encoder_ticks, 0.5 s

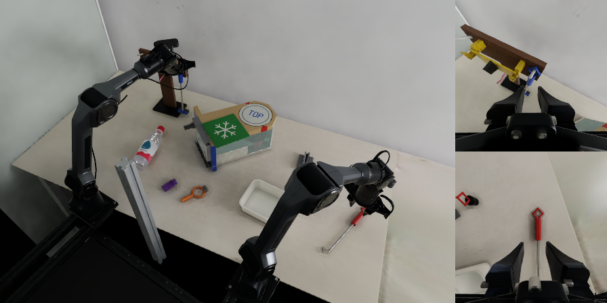R joints -38 112 -80 6 55 -18, 330 -534 87, 15 -4 -99, -40 -92 -2, 40. L joints -10 115 -111 30 58 -55, 529 240 268, 65 26 -72, 46 -88 10, 25. Camera -352 -370 993, 60 27 -75, 41 -91 0
1616,3319,1143,2118,2673,1848,40,1937,3357,780,2388,2713,1428,25

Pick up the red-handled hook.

1603,3337,1118,2105,2693,1837,40,1937,3357,782,2388,2713,1428,25
